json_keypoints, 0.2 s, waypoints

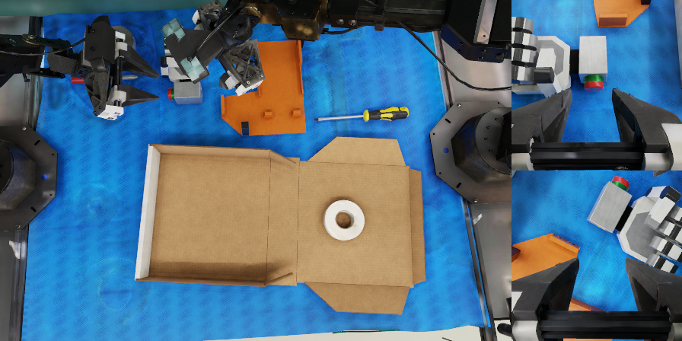R 164 45 93, -1 37 -93, 86 47 18, 45. L 156 174 60, -1 -77 -64, -100 2 0, 36. Camera -170 -7 771, 20 -1 -98, -6 -100 0
{"right": {"points": [164.7, 0.3, 204.8, 136.0, 29.5, 87.5, 192.1, 60.2, 99.4]}, "left": {"points": [156.9, 266.4, 136.8, 128.0, 174.7, 59.9, 183.8, 173.8, 60.1]}}

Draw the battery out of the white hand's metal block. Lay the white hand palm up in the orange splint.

{"right": {"points": [160.1, 11.2, 202.5, 128.9, 54.2, 90.0, 191.2, 74.0, 99.7]}, "left": {"points": [156.8, 266.7, 136.6, 127.8, 174.8, 59.8, 183.6, 173.9, 60.0]}}
